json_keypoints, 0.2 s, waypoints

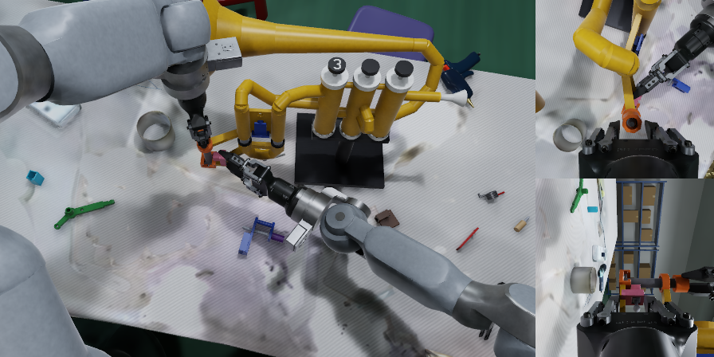R 515 244 171, 36 93 -1, 0 1 100, 35. L 509 278 261, 0 0 -100, -89 -45 0, 38. Camera 95 58 1046, 41 9 -91, 21 -98 0
{"right": {"points": [471.8, 132.0, 172.1, 514.7, 243.8, 143.3, 514.7, 244.4, 198.3]}, "left": {"points": [508.7, 278.1, 380.6, 483.1, 264.5, 260.6, 534.7, 290.9, 260.6]}}

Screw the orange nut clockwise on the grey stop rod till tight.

{"right": {"points": [471.9, 132.0, 172.6, 514.7, 244.0, 161.3, 514.7, 244.2, 181.3]}, "left": {"points": [509.4, 279.0, 380.5, 490.6, 255.7, 260.7, 527.0, 301.4, 260.3]}}
